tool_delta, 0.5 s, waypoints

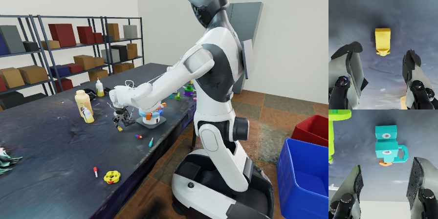R 70 603 1503, -2 91 41, -100 -2 1, 54. L -305 635 962, -13 98 15, -77 0 -64, 45. Camera 684, 0 47 88, 100 0 0

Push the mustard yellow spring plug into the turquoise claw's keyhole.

R496501549501498497501 L500500500500500500501
